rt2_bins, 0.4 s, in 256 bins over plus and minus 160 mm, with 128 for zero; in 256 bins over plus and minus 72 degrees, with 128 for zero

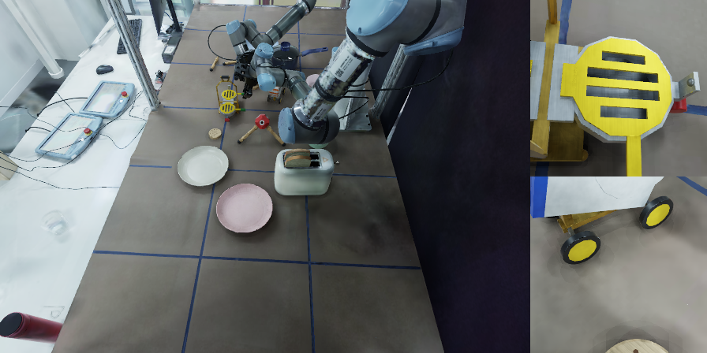R 474 -209 19, -35 37 -86, 72 69 0, 77. L 513 -75 53, 35 -21 -91, 4 -97 24, 35. Camera 371 1121 1008, 1 -57 -82, -100 -4 1

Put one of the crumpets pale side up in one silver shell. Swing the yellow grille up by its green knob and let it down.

0 128 128 128 128 128 128 31 128 128 128 128 128 128 155
